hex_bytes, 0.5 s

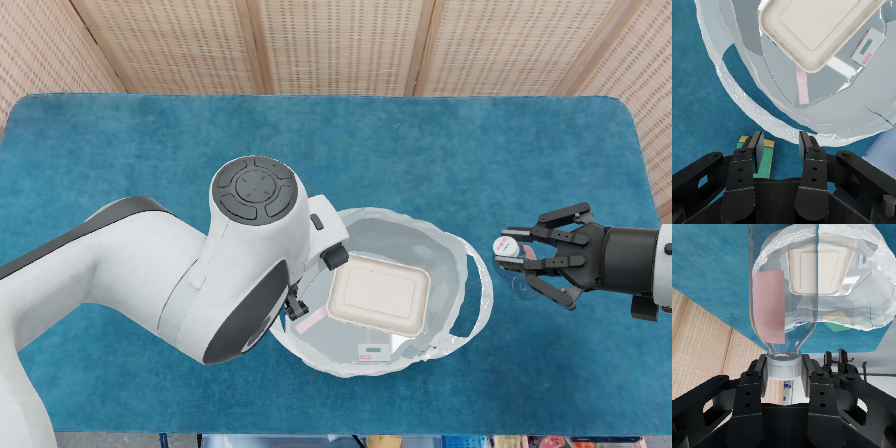R 236 567 199, -76 57 31, -32 9 -94, 29. L -78 660 172, -5 100 1, 50 3 -87, 34. Camera 848, 0 92 38, 100 -1 0

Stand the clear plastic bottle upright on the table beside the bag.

A066786949104178F5FF09188E57EF7FA7E58089AD
